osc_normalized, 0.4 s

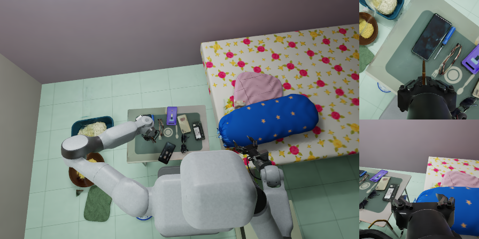R 298 -326 216, 77 22 -60, 28 -96 1, 88. L 370 222 73, 1 1 -100, 59 -81 0, 10. Camera 37 39 1352, 34 -1 -94, -6 -100 -2

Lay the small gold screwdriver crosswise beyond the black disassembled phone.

[0.000, 0.000, 0.000, 0.000, 0.000, 0.000, -1.00, -0.019, -0.294, 0.001, 0.000, 0.002, 0.178, 1.00]
